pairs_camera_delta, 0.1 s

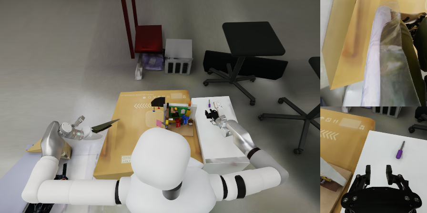R 338 34 1363, -27 -41 87, 95 -26 17, 29. L -390 210 1240, 48 31 82, 82 -48 -30, 70. Camera 1250, -1 -56 -83

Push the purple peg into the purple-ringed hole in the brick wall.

R: position x=+4 y=-8 z=+17 rotation rx=-0.1 ry=+2.3 rz=+4.3 grip=+1 | L: position x=+0 y=+0 z=+0 rotation rx=+0.0 ry=+0.0 rz=-0.1
